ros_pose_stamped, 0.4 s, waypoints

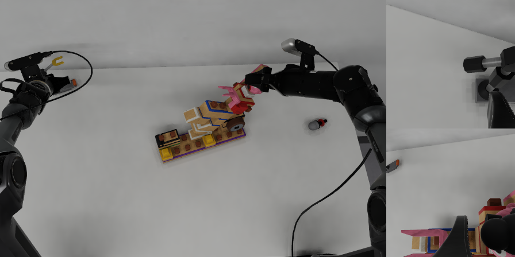R 424 -187 220, 50 61 -61, 22 -77 -59, 70. L 533 391 91, 67 23 -71, 32 -95 -1, 20. Camera 5 1 853, 43 -3 -90, -6 -100 1
right_pose: {position: {x: 0.4236, y: -0.1869, z: 0.2201}, orientation: {x: -0.898, y: -0.015, z: -0.283, w: 0.335}}
right_gripper: {position: 0.0697}
left_pose: {position: {x: 0.5332, y: 0.3907, z: 0.0910}, orientation: {x: -0.912, y: -0.149, z: -0.377, w: 0.065}}
left_gripper: {position: 0.0203}

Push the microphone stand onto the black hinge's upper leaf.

right_pose: {position: {x: 0.4170, y: -0.1934, z: 0.2319}, orientation: {x: -0.897, y: -0.017, z: -0.288, w: 0.335}}
right_gripper: {position: 0.0764}
left_pose: {position: {x: 0.5556, y: 0.3949, z: 0.0718}, orientation: {x: -0.910, y: -0.147, z: -0.384, w: 0.058}}
left_gripper: {position: 0.0199}
